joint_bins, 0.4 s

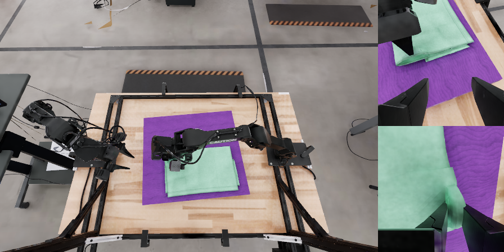R joints 6 138 132 -56 1 -89, -44 115 134, -2 45 -89, -5 89 46, 12. L joints -32 43 51 -53 -12 -12, -91 247 245, -18 -69 -70, -97 25 0, 39. Camera -253 8 928, 42 0 -91, -1 -100 -1

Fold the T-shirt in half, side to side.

128 116 122 126 127 125 0 128 128 128 128 128 128 127
